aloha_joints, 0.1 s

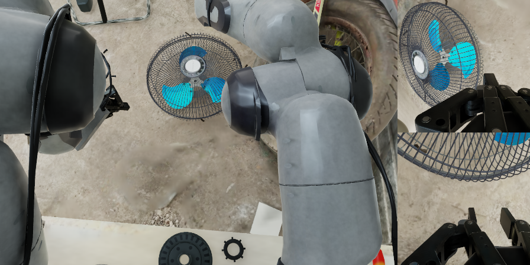R joints 9 72 2 -57 7 142 36, 812 -54 125, 22 14 -97, 53 81 24, 36. L joints -27 30 39 -140 -99 128 60, 482 230 177, 37 -52 -77, -44 63 -64, 0. Camera 65 -61 989, 39 9 -92, 7 -100 -6
[-0.473, 0.515, 0.687, -2.441, -1.724, 2.231, 1.041, 0.00, 0.152, 1.250, 0.036, -0.995, 0.129, 2.486, 0.634, 0.41]

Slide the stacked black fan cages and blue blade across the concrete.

[-0.472, 0.517, 0.687, -2.441, -1.722, 2.231, 1.042, 0.00, 0.151, 1.255, 0.037, -0.991, 0.130, 2.487, 0.632, 0.41]
